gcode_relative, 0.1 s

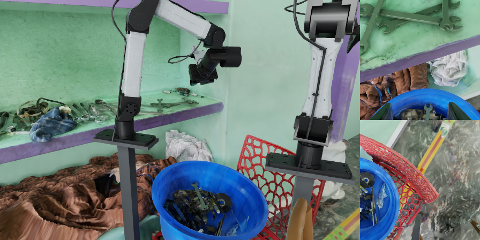R 274 -328 296, 45 1 -89, -2 -100 -2, 98. L 287 119 151, 62 49 -62, 63 -78 1, 39. Camera -714 -176 343, 89 32 -32, 34 -94 0

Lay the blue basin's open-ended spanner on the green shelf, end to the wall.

T2 G91 G1 X-0.6 Y-1.6 Z-10.1 A-0.8 B0.7 C-0.3 S31.9
